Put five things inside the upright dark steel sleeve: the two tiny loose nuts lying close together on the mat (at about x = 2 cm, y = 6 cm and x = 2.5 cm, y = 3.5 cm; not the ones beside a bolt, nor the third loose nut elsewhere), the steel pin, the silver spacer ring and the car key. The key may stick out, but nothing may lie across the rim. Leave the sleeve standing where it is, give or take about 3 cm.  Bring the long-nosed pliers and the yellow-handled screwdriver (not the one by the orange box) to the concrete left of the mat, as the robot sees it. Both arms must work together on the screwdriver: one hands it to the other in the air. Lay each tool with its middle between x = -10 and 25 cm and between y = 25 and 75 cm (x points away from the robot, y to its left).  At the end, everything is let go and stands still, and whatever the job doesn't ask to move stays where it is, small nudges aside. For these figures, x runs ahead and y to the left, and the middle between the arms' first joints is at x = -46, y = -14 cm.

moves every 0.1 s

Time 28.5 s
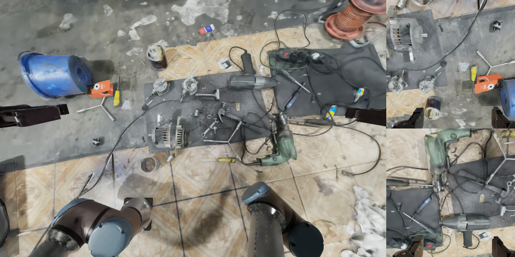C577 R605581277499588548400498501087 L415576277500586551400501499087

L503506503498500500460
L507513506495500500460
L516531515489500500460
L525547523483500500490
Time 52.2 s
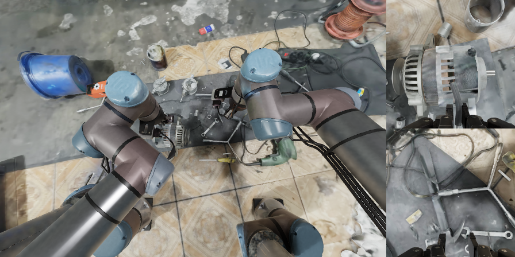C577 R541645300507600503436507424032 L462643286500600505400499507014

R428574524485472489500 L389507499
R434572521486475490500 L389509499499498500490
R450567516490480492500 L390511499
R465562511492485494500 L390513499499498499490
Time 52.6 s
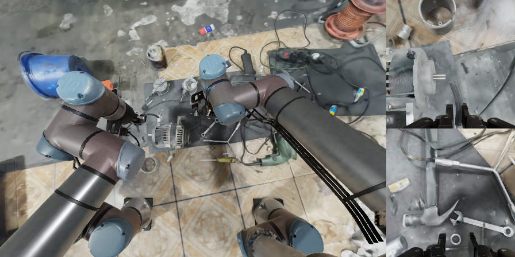C577 R525662306516599494454502411032 L435645286499600503400499505014

R479551506495491496500 L391516499
R489541503497495498500 L391519499499498499490
R495527501499497499500 L391522499
R498517500 L391523499499498500490
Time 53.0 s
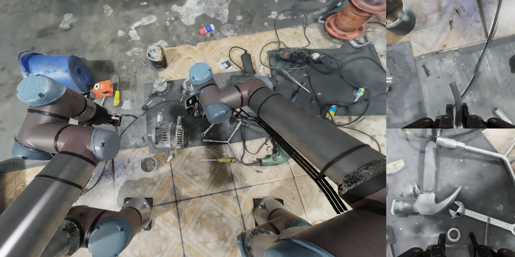C577 R521672307519598492459500409032 L408650286500600502400500504014

R500510499 L391524500
R500506499 L391525500499498500490
R500503500 L391526500
R500502500 L391527500
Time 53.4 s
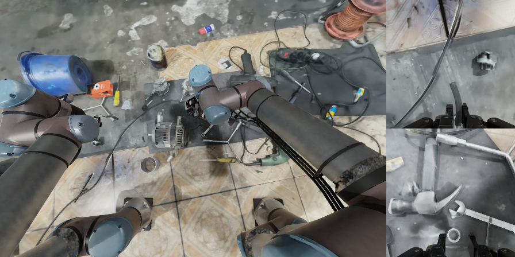C577 R521674307519598492460500409032 L382656287500600501400500502014

L393527500499498500490
L395527500
L410534500
L424541500
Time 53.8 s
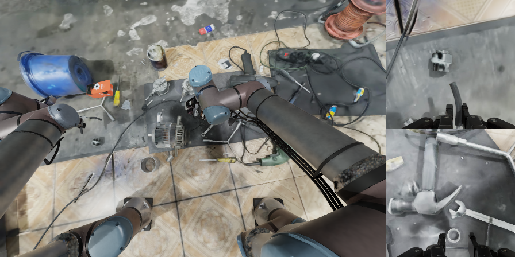C577 R521674307519598492460500408032 L358663287500600500400500500014

L447551500
L466558500
L481553501
L490546500
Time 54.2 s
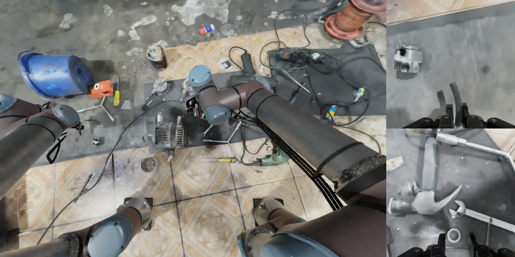C577 R521674307519598492460500408032 L348676287500600500400500500014

L496535499
L498526500
L499517500
L499510500
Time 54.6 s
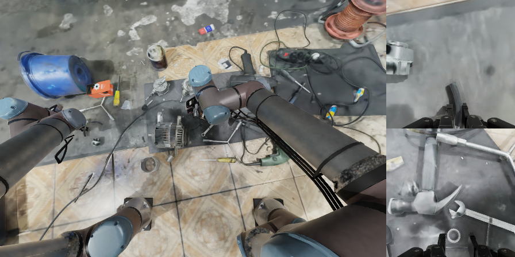C577 R521674307519598492460500408032 L347683287500600500400500500014

L499505500
L499502500
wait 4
R501506500
R502512501
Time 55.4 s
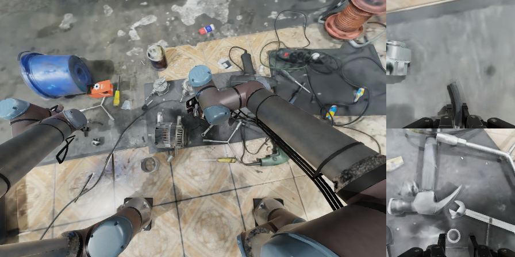C577 R521674307519598492460500408032 L347684287500600500400500500014

R503520501
R505527501
R505526500
R505523500
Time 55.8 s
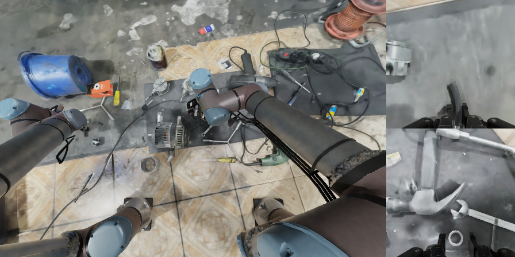C577 R522678307519598492460500408032 L347684287500600500400500500014

R504518499
R503515499
R502511499
R502508499
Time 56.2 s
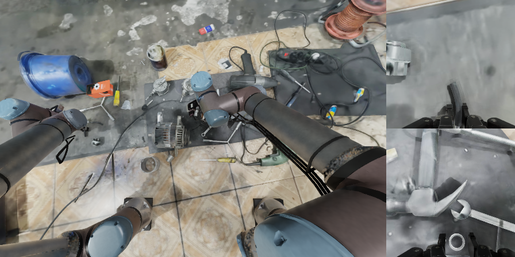C577 R522682307519598492460500408032 L347684287500600500400500500014

R502505499
R502504499
R501503499
R501502499
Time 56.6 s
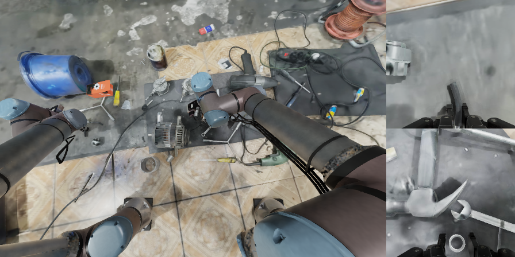C577 R523683307519598492460500408032 L347684287500600500400500500014

R501502500
hold
hold
hold
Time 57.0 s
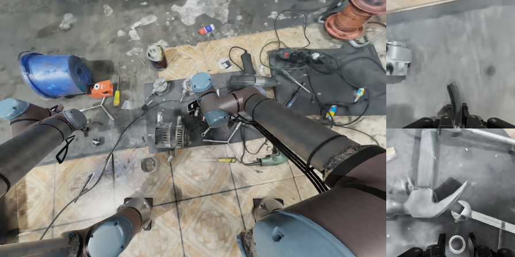C577 R523683307519598492460500408032 L347684287500600500400500500014

hold
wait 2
R500499500500500500468
R500499500500500500468
R500499500500500500468
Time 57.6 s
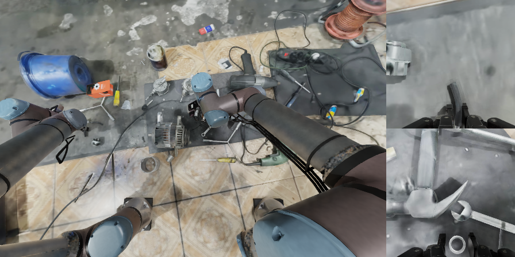C577 R523684307519598492460500408032 L347684287500600500400500500014

hold
R500499500500500500479
R500499500500500500479
R498491501500500500479
R497483501
R493462502
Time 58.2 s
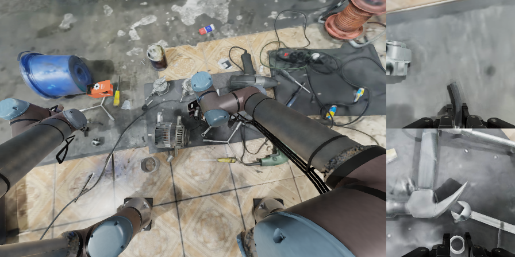C577 R523682307519598491460500408021 L347684287500600500400500500014

R488444502
R480431495
R473424489501500501490
R462427477501500502490
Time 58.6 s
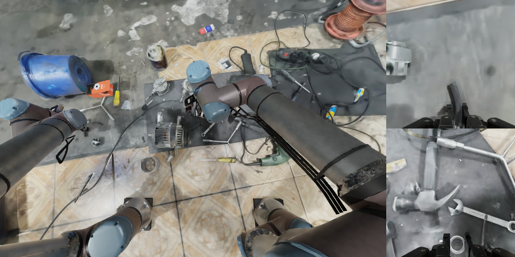C577 R519667306519598492460500408021 L347684287500600500400500500014

R454431466501500503490
R445439454502500504490
R438446445502500505490
R434453439502500505490
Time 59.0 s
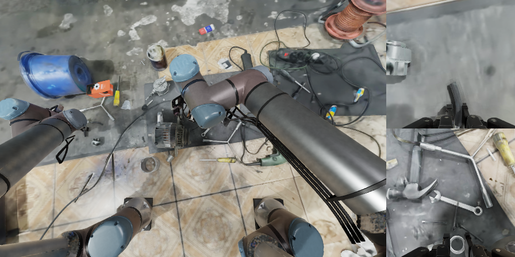C577 R506652297516598493460500408021 L347684287500600500400500500014

R431459436502500506490
R430468434502500506490
R429476433502500506490
R429487433502500506490
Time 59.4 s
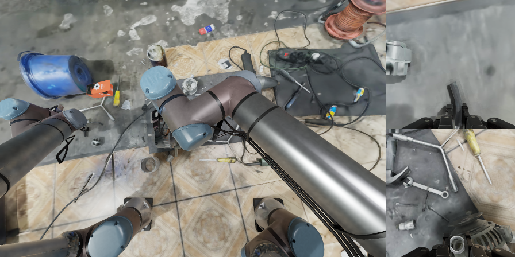C577 R492644283512599494460500408021 L347684287500600500400500500014

R429495432502500505490
R429506432503500505490
R429514433503500505490
R429525432503500506490
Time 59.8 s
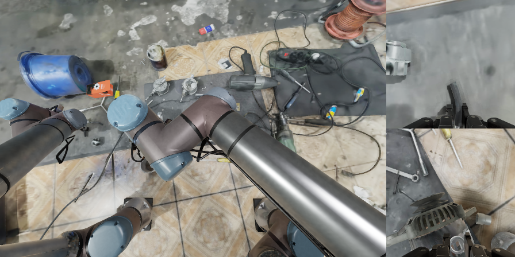C577 R474643268508600497460500408021 L347684287500600500400500500014

R429535432502500505490
R431538434502500505490
R434540436501500505490
R443538444501500504490
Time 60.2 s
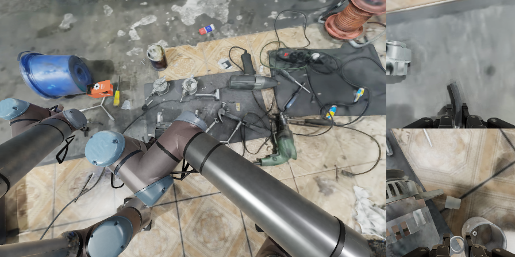C577 R455651250503600499460500408021 L347684287500600500400500500014

R452535452501500504490
R467530466
R478527478
R488520487
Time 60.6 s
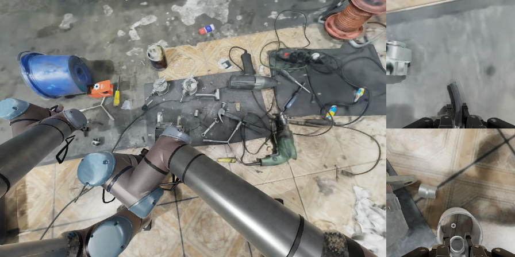C577 R446659242500600500460500408021 L347684287500600500400500500014

R494514493
R497509496
R499505497
R499503498
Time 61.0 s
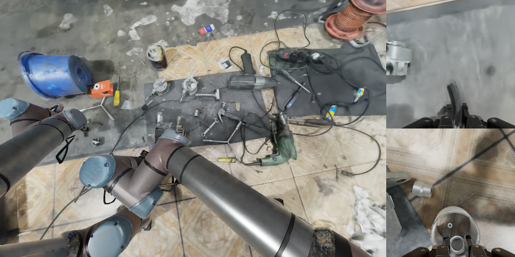C577 R445661240500600500460500408021 L347684287500600500400500500014

hold
hold
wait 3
R501505500
R501511501
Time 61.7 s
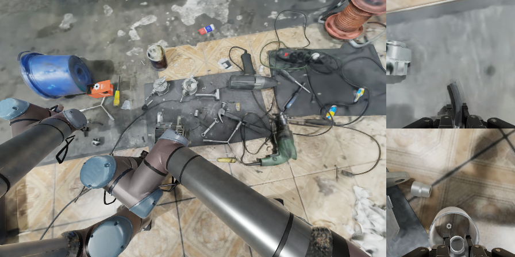C577 R445662240500600500460500408021 L347684287500600500400500500014

R501523501
R501534501
R501536501
R501535501
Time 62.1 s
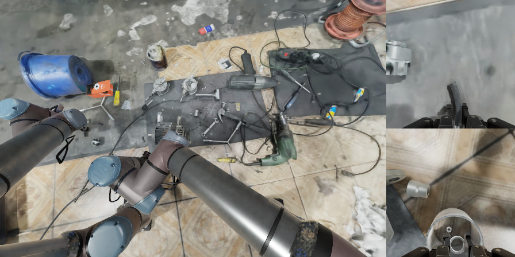C577 R445667240500600500460500408021 L347684287500600500400500500014

R501528501
R501523501
R501515501
R501510500
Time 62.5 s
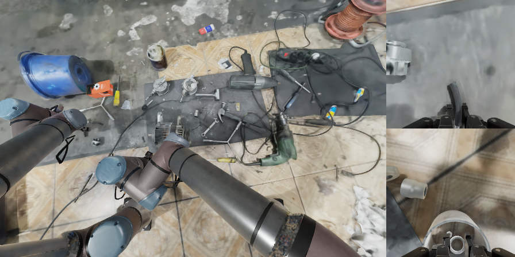C577 R445674240500600500460500408021 L347684287500600500400500500014

R501505500
R501503500
hold
hold
hold
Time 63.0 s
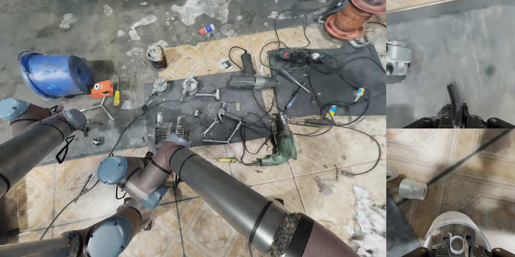C577 R445675240500600500460500408021 L347684287500600500400500500014

R500501501500500500514
R500500501
hold
hold
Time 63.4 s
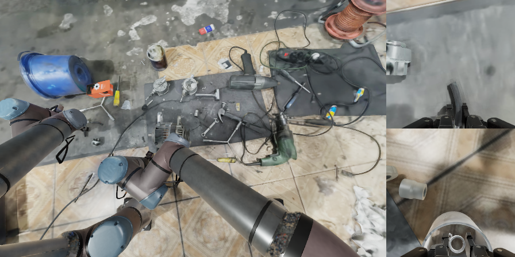C577 R445675240500600500460500408024 L347684287500600500400500500014

R500491500
R500483500500500500490
R506467501500499500490
R512453502500498500490
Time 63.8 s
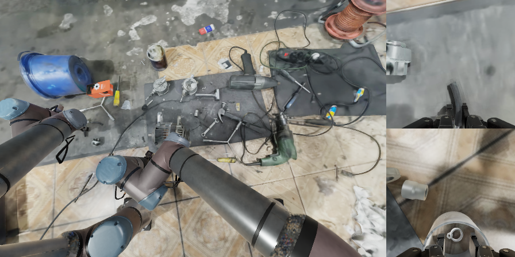C577 R446672240500600500460500408031 L347684287500600500400500500014

R529455505500495500490
R545461507500493500500
R566474510500490500500
R583486512500488500500
